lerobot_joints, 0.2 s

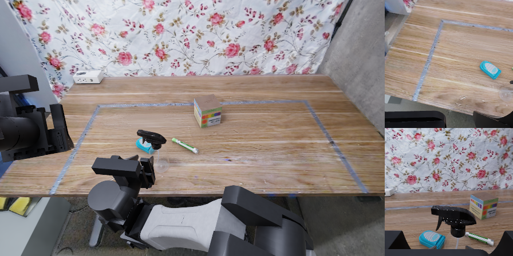R joints 69 128 83 46 76 -1, 334 174 147, 99 -12 0, -12 -99 0, 43. L joints 24 71 79 -52 8 8, 293 361 255, 70 16 -69, 22 -98 0, 74. Camera 7 30 615, 69 0 -72, -1 -100 -2
{"right_j1.pos": 69.4, "right_j2.pos": 128.4, "right_j3.pos": 83.4, "right_j4.pos": 45.6, "right_j5.pos": 76.3, "right_j6.pos": -0.7, "right_grip.pos": 58, "left_j1.pos": 23.7, "left_j2.pos": 71.5, "left_j3.pos": 79.2, "left_j4.pos": -52.3, "left_j5.pos": 7.7, "left_j6.pos": 7.8, "left_grip.pos": 99}

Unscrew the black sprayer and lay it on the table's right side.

{"right_j1.pos": 68.0, "right_j2.pos": 132.0, "right_j3.pos": 85.7, "right_j4.pos": 45.3, "right_j5.pos": 79.2, "right_j6.pos": -0.3, "right_grip.pos": 59, "left_j1.pos": 23.7, "left_j2.pos": 71.5, "left_j3.pos": 79.2, "left_j4.pos": -52.3, "left_j5.pos": 7.7, "left_j6.pos": 7.8, "left_grip.pos": 99}
